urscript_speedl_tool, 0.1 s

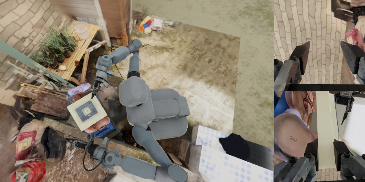R -321 879 281, -28 12 -95, 14 -98 -16, 20. L -414 837 -1, -94 8 34, 7 100 -5, 49. Camera 1307, 0 93 36, 100 0 0

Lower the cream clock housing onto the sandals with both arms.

speedl(in_tool([0.017, -0.010, -0.012, 0.21, 0.11, -0.37]), a=5) # right
rq_move(255) # right
speedl(in_tool([0.003, -0.002, 0.004, -0.01, 0.03, 0.01]), a=5) # left
rq_move(129) # left
